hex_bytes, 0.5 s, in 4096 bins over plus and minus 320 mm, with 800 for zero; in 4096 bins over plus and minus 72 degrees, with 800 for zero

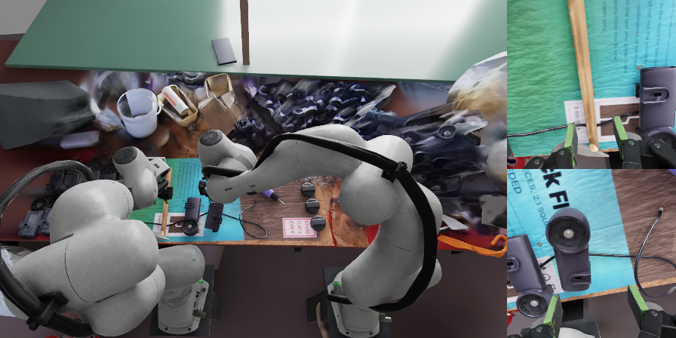R -132 1011 416, -2 99 -15, 100 1 -8, 75. L -369 1037 423, 0 100 0, 100 0 7, 44. Camera 1146, -1 88 48, 100 1 0

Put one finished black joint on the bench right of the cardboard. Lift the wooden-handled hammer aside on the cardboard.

7F57808497FC7DC80D22E8008008008037FE8007F9
